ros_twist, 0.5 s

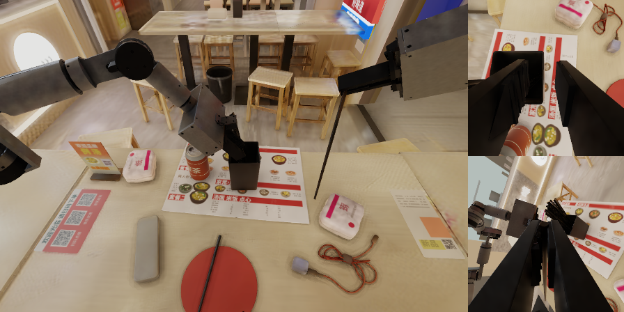R 724 -194 368, 32 81 -49, 34 -58 -74, 5. L 734 10 189, 4 -59 -80, -100 -2 -4, 26. Base. Camera 338 -1 579, 69 4 -72, 3 -100 -2

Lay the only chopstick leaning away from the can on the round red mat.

right_twist: {linear: {x: -0.020, y: -0.010, z: 0.036}, angular: {x: -0.03, y: 0.32, z: 0.10}}
right_gripper: {position: 0.000}
left_twist: {linear: {x: 0.002, y: 0.035, z: 0.027}, angular: {x: -0.26, y: -0.01, z: 0.02}}
left_gripper: {position: 0.025}
cmd_vel: {linear: {x: 0.000, y: 0.000}, angular: {z: 0.005}}
